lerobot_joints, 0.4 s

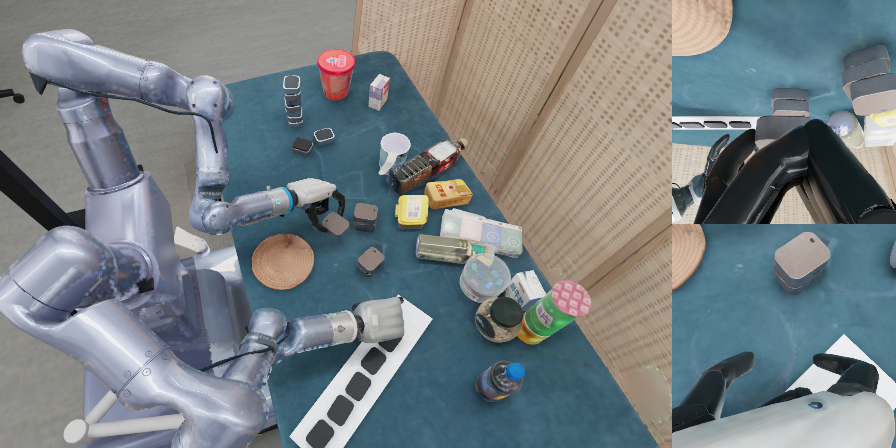R joints 33 -81 24 -97 -28 49 -30, 433 -228 62, 8 57 -82, 98 -18 -3, 51, tips 8 91 124, -2 133 145, -13 80 91, -31 83 85, -46 81 73. L joints -110 -113 -25 -75 -45 98 5, 406 -18 104, 36 -58 -73, 85 53 0, 46, tips 13 92 121, 31 131 139, 33 73 86, 42 80 64, 58 79 56. Camera 252 -503 907, 17 50 -85, 95 -32 0
{"right_j1.pos": 32.6, "right_j2.pos": -81.3, "right_j3.pos": 24.3, "right_j4.pos": -97.1, "right_j5.pos": -27.7, "right_j6.pos": 49.5, "right_j7.pos": -29.5, "right_grip.pos": 49, "right_thumb_x.pos": 8.0, "right_thumb_y.pos": 90.8, "right_thumb_z.pos": 124.1, "right_index_x.pos": -2.4, "right_index_y.pos": 133.0, "right_index_z.pos": 144.7, "right_middle_x.pos": -13.3, "right_middle_y.pos": 80.2, "right_middle_z.pos": 91.3, "right_ring_x.pos": -30.9, "right_ring_y.pos": 83.2, "right_ring_z.pos": 84.9, "right_little_x.pos": -45.6, "right_little_y.pos": 81.5, "right_little_z.pos": 73.3, "left_j1.pos": -110.3, "left_j2.pos": -112.6, "left_j3.pos": -25.2, "left_j4.pos": -74.7, "left_j5.pos": -44.6, "left_j6.pos": 98.4, "left_j7.pos": 4.7, "left_grip.pos": 44, "left_thumb_x.pos": 12.9, "left_thumb_y.pos": 92.4, "left_thumb_z.pos": 120.6, "left_index_x.pos": 30.6, "left_index_y.pos": 131.2, "left_index_z.pos": 138.5, "left_middle_x.pos": 32.6, "left_middle_y.pos": 72.6, "left_middle_z.pos": 86.1, "left_ring_x.pos": 42.2, "left_ring_y.pos": 80.1, "left_ring_z.pos": 64.3, "left_little_x.pos": 57.5, "left_little_y.pos": 79.4, "left_little_z.pos": 56.4}

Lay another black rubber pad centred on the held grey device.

{"right_j1.pos": 33.2, "right_j2.pos": -90.7, "right_j3.pos": 27.2, "right_j4.pos": -97.6, "right_j5.pos": -18.2, "right_j6.pos": 70.4, "right_j7.pos": -32.5, "right_grip.pos": 57, "right_thumb_x.pos": 8.0, "right_thumb_y.pos": 91.0, "right_thumb_z.pos": 123.8, "right_index_x.pos": -2.4, "right_index_y.pos": 132.6, "right_index_z.pos": 144.6, "right_middle_x.pos": -13.3, "right_middle_y.pos": 80.2, "right_middle_z.pos": 91.3, "right_ring_x.pos": -30.9, "right_ring_y.pos": 83.2, "right_ring_z.pos": 84.9, "right_little_x.pos": -45.6, "right_little_y.pos": 81.5, "right_little_z.pos": 73.3, "left_j1.pos": -110.5, "left_j2.pos": -112.6, "left_j3.pos": -25.0, "left_j4.pos": -74.7, "left_j5.pos": -44.8, "left_j6.pos": 98.3, "left_j7.pos": 4.5, "left_grip.pos": 25, "left_thumb_x.pos": 13.1, "left_thumb_y.pos": 91.9, "left_thumb_z.pos": 121.1, "left_index_x.pos": 30.6, "left_index_y.pos": 131.8, "left_index_z.pos": 138.6, "left_middle_x.pos": 32.6, "left_middle_y.pos": 72.6, "left_middle_z.pos": 86.1, "left_ring_x.pos": 42.2, "left_ring_y.pos": 80.1, "left_ring_z.pos": 64.3, "left_little_x.pos": 57.5, "left_little_y.pos": 79.4, "left_little_z.pos": 56.4}
